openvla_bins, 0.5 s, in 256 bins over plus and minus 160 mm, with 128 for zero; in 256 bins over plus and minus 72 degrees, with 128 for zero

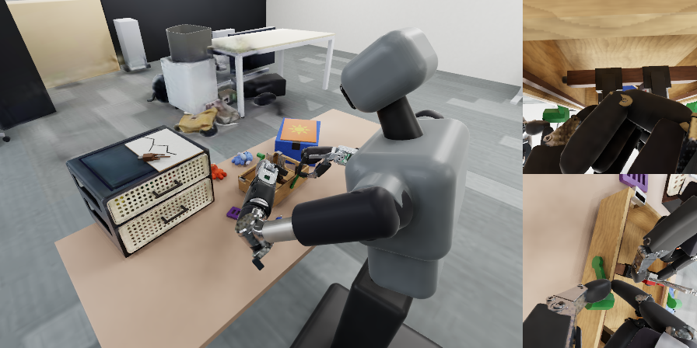R 135 2 987, -68 59 44, -70 -71 -13, 0, tips 24 39 154, 9 47 146, -2 34 79, -16 33 80, -26 24 71. L 72 -13 1028, 49 15 86, -75 -42 51, 18, tips -23 26 160, -10 54 147, 2 34 81, 17 33 81, 27 23 72. Camera 679, 0 -81 -59

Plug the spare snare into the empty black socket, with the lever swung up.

128 128 128 128 128 128 0 128 128 128 128 128 128 128 128 128 128 128 128 128 128 128 128 130 130 126 129 126 0 128 128 128 128 128 128 128 128 128 128 128 128 128 128 128
